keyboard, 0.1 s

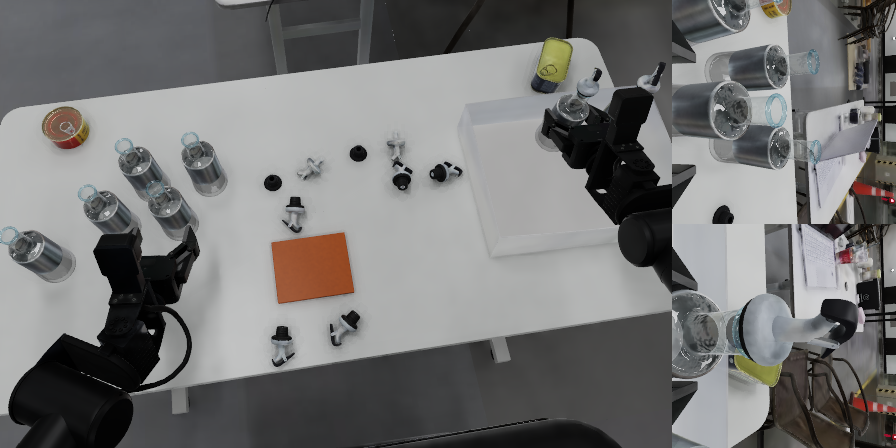R 408 799 527, -12 42 90, 99 1 13, 67. L -270 778 294, -3 43 90, 100 0 4, 74. Camera 879, 0 93 37, 100 0 0

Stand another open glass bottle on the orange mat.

R> d1 r10 s8 z2 L> a1 f5 w12
